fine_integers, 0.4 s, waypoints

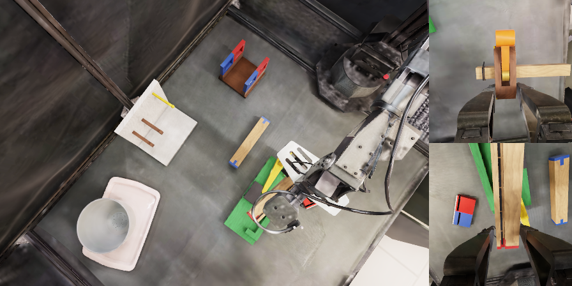R -21 -106 159, 1 -1 -100, 99 -17 1, 28. L -180 153 126, 1 -6 -100, -99 15 -1, 24. Camera 97 35 766, 12 -14 -98, -77 -64 0
-2068,-10625,15867,23930,20215,14,2784,-17992,15341,12592,20299,-23535,714,2367

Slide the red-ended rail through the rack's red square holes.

-411,-17578,16738,28092,14163,175,0,-17989,15354,12593,20297,-23535,710,0
